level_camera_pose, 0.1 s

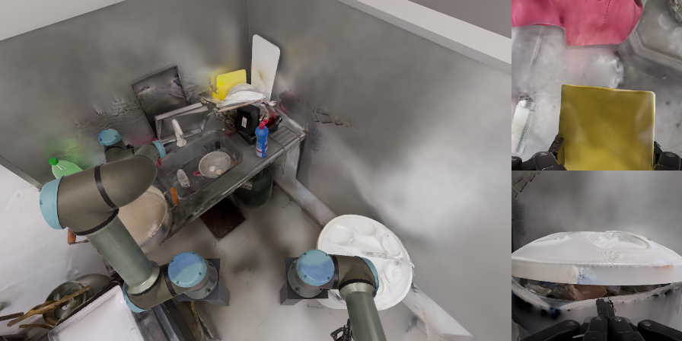R 398 1248 19, 41 5 91, 91 -1 -41, 0. L -628 1038 642, -13 99 3, 87 13 -47, 69. Camera 1099, -1 84 54, 100 1 0
R599812255541505591591499459000 L343760411487599503587513453069

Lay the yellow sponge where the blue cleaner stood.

L327762407490599508587513453030
